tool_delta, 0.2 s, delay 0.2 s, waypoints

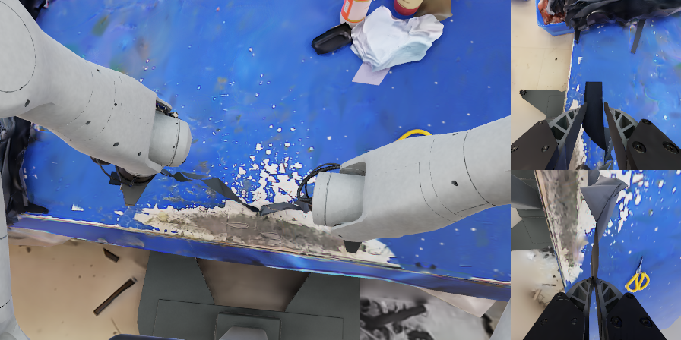R 205 793 164, 28 95 12, 16 -17 97, 4. L -258 786 238, -40 92 3, 7 0 100, 33. Camera 902, 0 95 31, 100 0 0

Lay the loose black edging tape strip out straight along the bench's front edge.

R500501500500500500496 L505502504498502506467
